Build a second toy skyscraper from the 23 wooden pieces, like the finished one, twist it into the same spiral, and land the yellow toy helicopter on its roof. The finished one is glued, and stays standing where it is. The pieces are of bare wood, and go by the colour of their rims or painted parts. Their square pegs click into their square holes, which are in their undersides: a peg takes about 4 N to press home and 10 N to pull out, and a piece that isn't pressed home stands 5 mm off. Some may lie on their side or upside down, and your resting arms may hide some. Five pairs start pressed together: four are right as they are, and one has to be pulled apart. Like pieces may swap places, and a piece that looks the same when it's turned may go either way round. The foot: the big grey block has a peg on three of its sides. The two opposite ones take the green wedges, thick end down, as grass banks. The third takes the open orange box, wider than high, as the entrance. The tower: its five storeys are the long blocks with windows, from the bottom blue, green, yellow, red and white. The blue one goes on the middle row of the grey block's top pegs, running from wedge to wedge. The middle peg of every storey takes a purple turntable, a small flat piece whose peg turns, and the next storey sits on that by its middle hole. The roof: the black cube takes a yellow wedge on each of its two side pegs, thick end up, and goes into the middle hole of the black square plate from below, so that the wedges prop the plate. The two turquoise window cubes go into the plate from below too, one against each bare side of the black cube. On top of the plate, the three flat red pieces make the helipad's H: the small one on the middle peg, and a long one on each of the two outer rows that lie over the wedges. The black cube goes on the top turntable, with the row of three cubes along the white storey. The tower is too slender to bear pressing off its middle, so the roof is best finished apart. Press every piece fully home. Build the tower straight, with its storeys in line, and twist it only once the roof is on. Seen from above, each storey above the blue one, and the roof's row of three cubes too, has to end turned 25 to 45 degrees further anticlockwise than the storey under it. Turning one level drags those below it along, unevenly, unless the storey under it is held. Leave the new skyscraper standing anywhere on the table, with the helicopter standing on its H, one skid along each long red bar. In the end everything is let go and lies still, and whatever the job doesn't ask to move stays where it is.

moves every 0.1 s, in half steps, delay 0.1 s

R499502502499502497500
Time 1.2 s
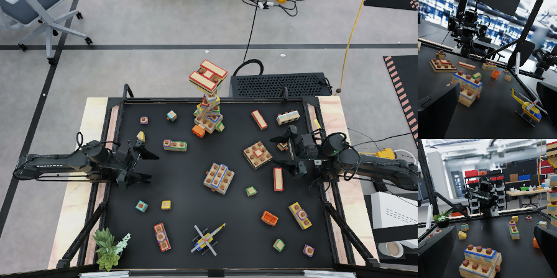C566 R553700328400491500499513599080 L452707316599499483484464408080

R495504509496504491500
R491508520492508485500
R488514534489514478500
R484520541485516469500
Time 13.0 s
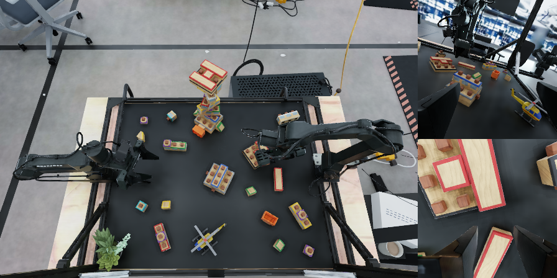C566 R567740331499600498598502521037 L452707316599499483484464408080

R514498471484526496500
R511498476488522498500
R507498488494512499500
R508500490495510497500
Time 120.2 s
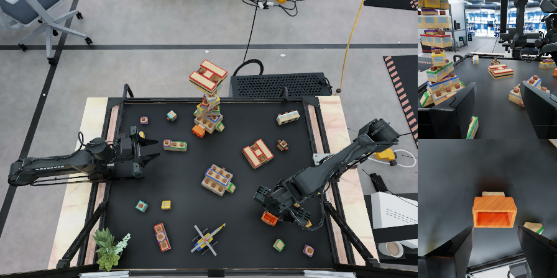C566 R557736278482594471585500448045 L453710335598504520520498402046

L500496500
L500496500
L499496502
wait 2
L500494500
L500494500
L500494500
hold
L500496500
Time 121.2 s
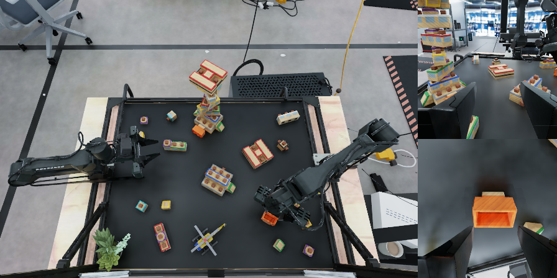C566 R557736278482594471585500448045 L453710335598504520520498402046

hold
L500496500
L499494502
hold
hold
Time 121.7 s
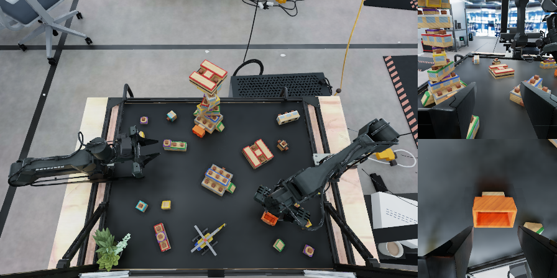C566 R557736278482594471585500448045 L453710336598504521521498402046

L500494500
L500494500
hold
L500494500
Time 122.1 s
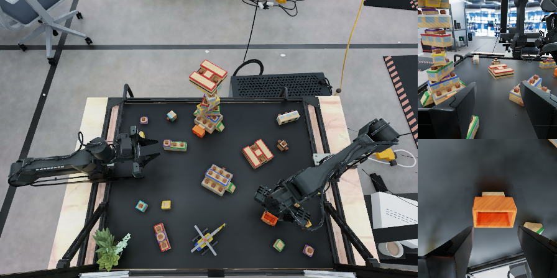C566 R557736278482594471585500448045 L453710336598504520521498402046

hold
hold
L500494500
L500496500
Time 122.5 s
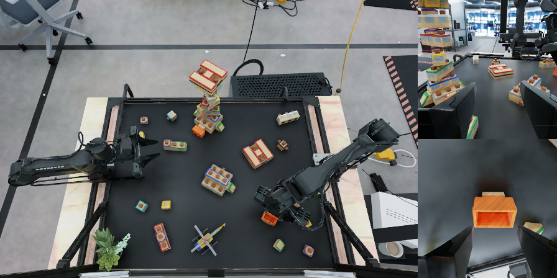C566 R557736278482594471585500448045 L453710335598504520520498402046

hold
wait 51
L499476502501500494500
L497432501503500486500
L494416499503500481500
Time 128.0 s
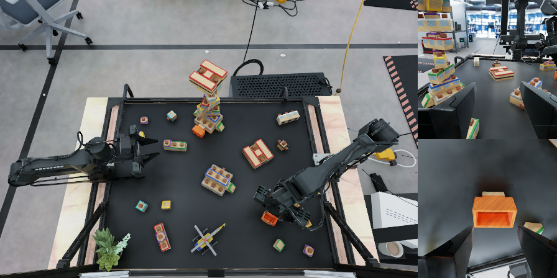C566 R557736278482594471585500448045 L453704336598500521521498402046

L496452498501500489500
L498490499
hold
hold
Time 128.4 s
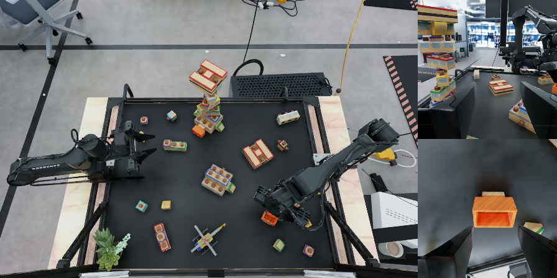C566 R557736278482594471585500448045 L453698335598495520520498402046

hold
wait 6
R500492500
R503486504498500499500
R499490502
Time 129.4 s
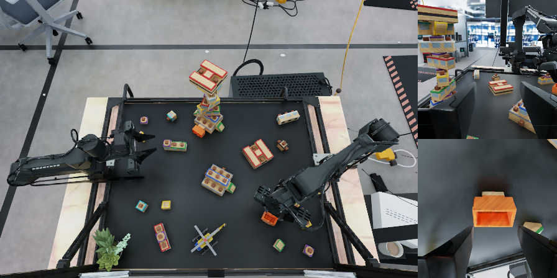C566 R557735278482594471585500448045 L452698336598495520520498402046

R500496500
hold
hold
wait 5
R498522495500500500521
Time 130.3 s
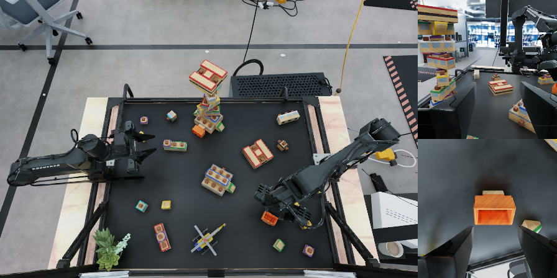C566 R557735278482594471585500448045 L452698336598495520520498402046

R494546490500500500521
R492552489499502502512
R493548492
R497538496
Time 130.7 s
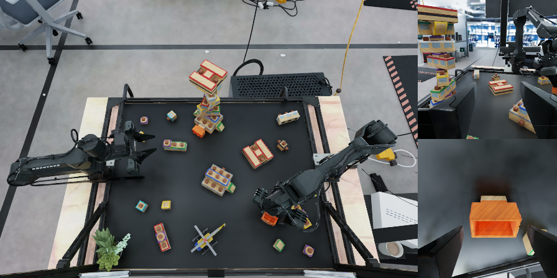C566 R556744276481594470585500447066 L452698336598495520520498402046

R497524496
R499512497
R501510498
R500504500501500498460
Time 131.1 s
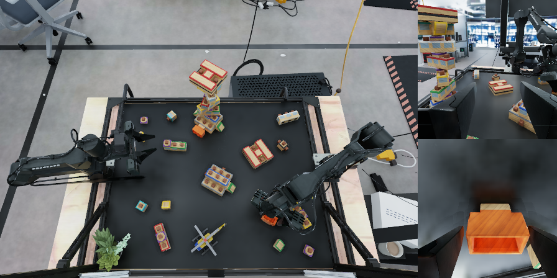C566 R556747276481594470585500448066 L452698336598495520520498402046

R499502502500500500460
R498498499500500500460
R500500500500500500460
R498498499500500500460
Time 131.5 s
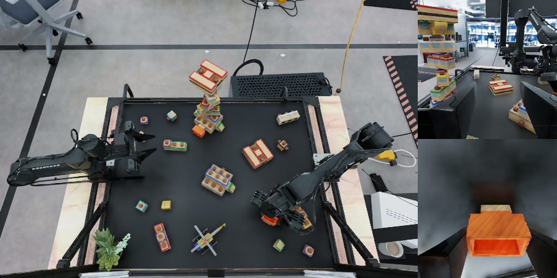C566 R556747276482594470585500447052 L452698336598495520520498402046

R499500502500500500460
R498488499
R500476500
R503452499
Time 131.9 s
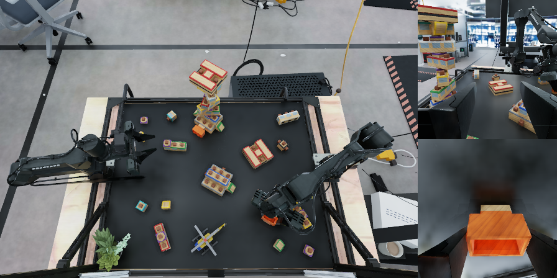C566 R556744276482594470585500447052 L452698336598495520520498402046

R499434502
R497454501
R500484500
hold
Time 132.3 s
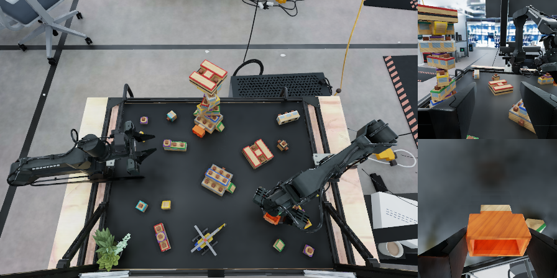C566 R556737276482594470585500447052 L452698336598495520520498402046

hold
L501498498
L503496499502500505500
L508494498501502510500
L510490499502502513500
L514490496502502517500
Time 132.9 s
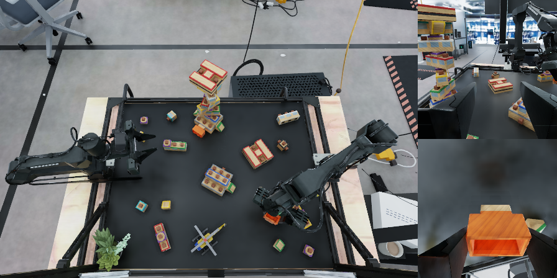C566 R556737276482594470585500447052 L454697335598500520520499402046

L518486496502502522500
L523482496504504525500
L527486496505506528500
L532488492506508531500
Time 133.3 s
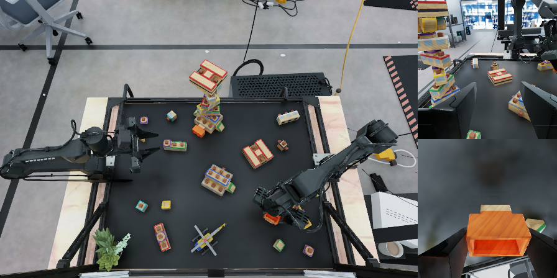C566 R556737276482594470585500447052 L458694335597516517517505402046

L538488493504506534500
L542490493505508537500
L547494494507508538500
L552498492507510538500
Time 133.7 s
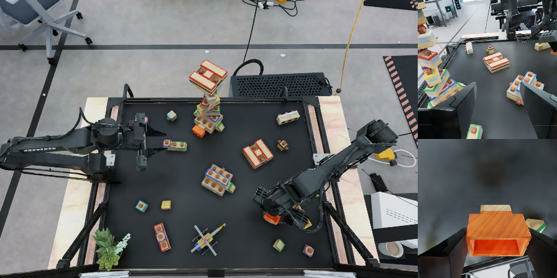C566 R556737276482594470585500447052 L466692333591540513509512401046

L556504489506512540500
L556510489507512542500
L557518488508514543500
L558524486507514542500
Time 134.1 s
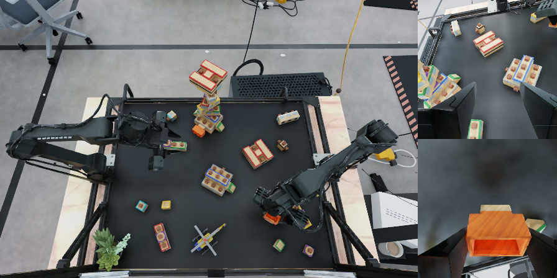C566 R556737276482594470585500447052 L479695330574567507494517402046

L558532486507514542500
L557536483507516542500
L553542481505516541500
L551548482505516541500
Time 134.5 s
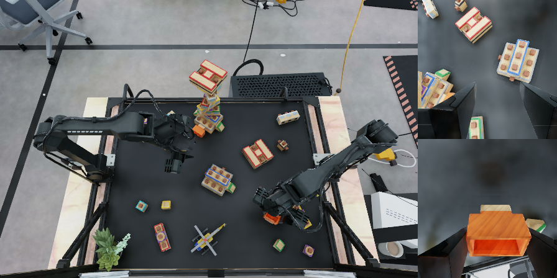C566 R556737276482594470585500447052 L489701328555583504480517404046

L545556481505516541500
L538558480504516539500
L533558481503516536500
L527556483502514533500
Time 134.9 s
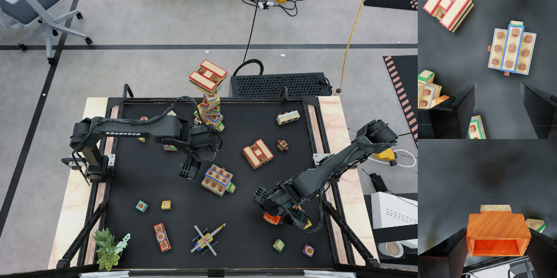C566 R556737276482594470585500447052 L497713324528596501464511407046

L521556482503514531500
L516556484503512529500
L509552487502512526500
L508544489502510522500
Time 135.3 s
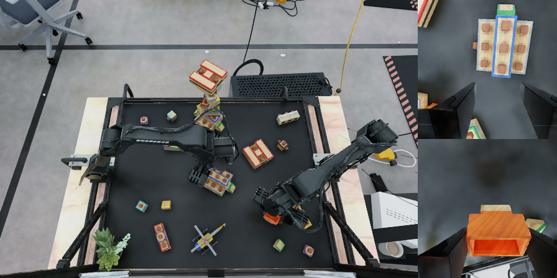C566 R556737276482594470585500447052 L500723321511599501456505410046

L506538489501508519500
L504530493501506514500
L500522496501504510500
L499512497501504507500
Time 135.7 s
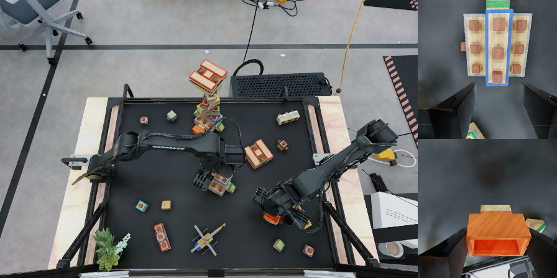C566 R556737276482594470585500447052 L501729319500600501452501412046

L499506497
hold
hold
hold
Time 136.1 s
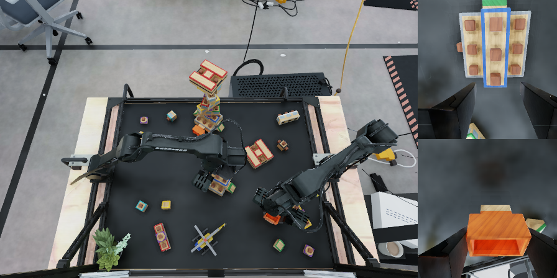C566 R556737276482594470585500447052 L501730319498600501451500413044

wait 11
L502512501498500499492
L502524501500498500492
L503530499501500498495
L505526498
L503516499
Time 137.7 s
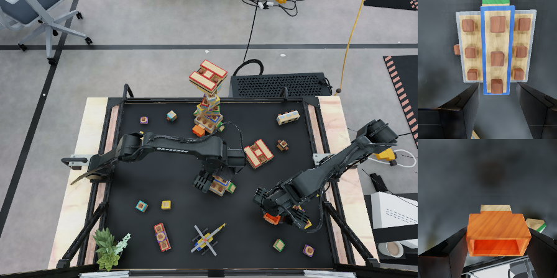C566 R556737276482594470585500447052 L501736319499600501450500413039

L501514498
L499520502
L502524501
L499522497
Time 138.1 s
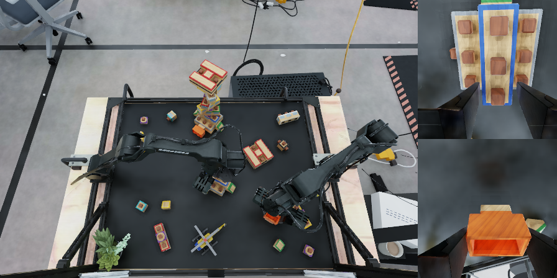C566 R556737276482594470585500447052 L501739319499600501451500413039

L500512500
L500512500
L500514500
L500512500
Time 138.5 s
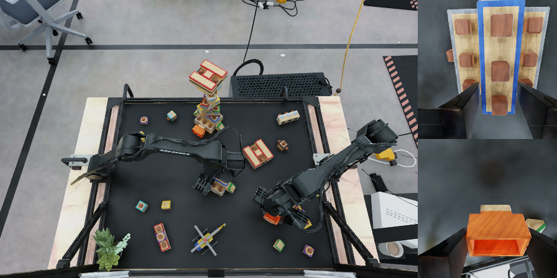C566 R556737276482594470585500447052 L501743319499600501451500413039

L500506500
L500502500
L498504499499500502462
L501500498500500500462
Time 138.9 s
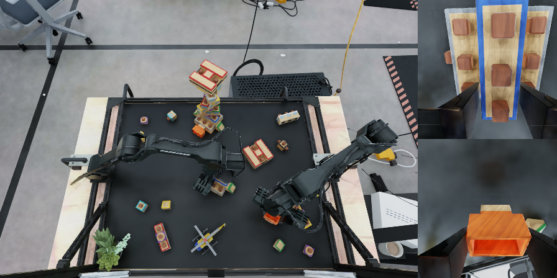C566 R556737276482594470585500447052 L501743319499600501451500413031

L500498500500500500470
L498502499500500500470
L499502502500500500470
L500498500
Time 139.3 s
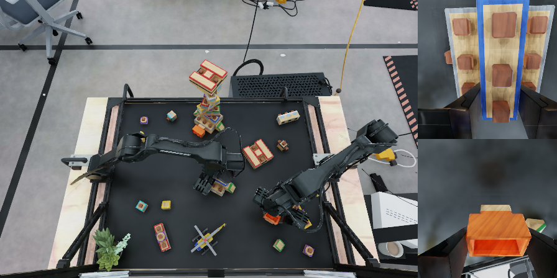C566 R556737276482594470585500447052 L501743319499600501451500413032

L500496500
L498496504500514500490
L500494504500530500490
L500496509502538501490
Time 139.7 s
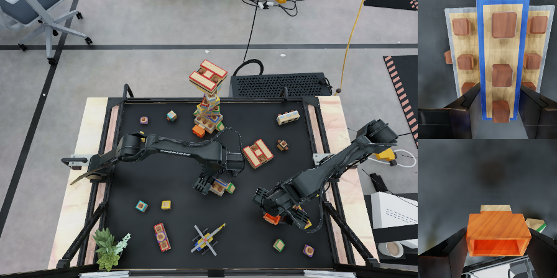C566 R556737276482594470585500447052 L501743320499600501443500418032

L501496507502538501490
L499500506502538501490
L502496505501538498490
L502496505500538500490
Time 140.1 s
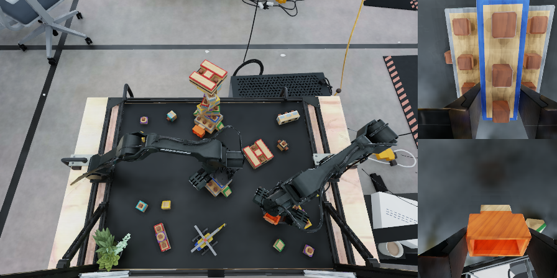C566 R556737276482594470585500447052 L501743321499600501423499436032

L504496505500538500490
L505496503501538498490
L503498504501538498490
L504498505501538498490
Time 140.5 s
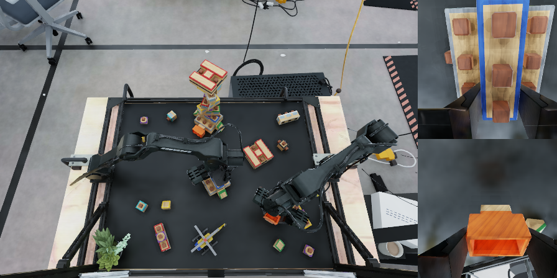C566 R556737276482594470585500447052 L502743322499600501409499458032

L504496505503538499490
L505496503501538498490
L503498499500538500490
L503498499500538500490
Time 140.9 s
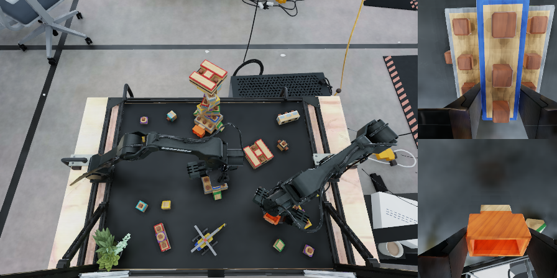C566 R556737276482594470585500447052 L502743322499600501401499484032

L505496498502538501490
L504498502502538501490
L503498499500538500490
L505496498501538498490
